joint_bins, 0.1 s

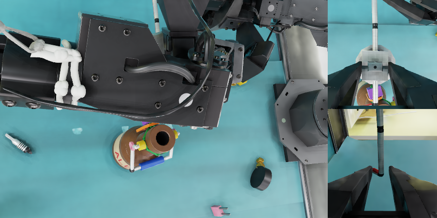R joints -29 -3 35 -44 -33 -52, 147 6 265, 7 99 -9, 5 9 99, 17. L joints -6 9 -14 32 84 -100, 53 17 276, 50 -23 -84, -3 -97 24, 28. Camera -114 199 696, 19 -38 -90, -9 -92 37

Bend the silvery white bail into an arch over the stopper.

128 128 128 128 128 128 68 128 128 128 128 128 128 0
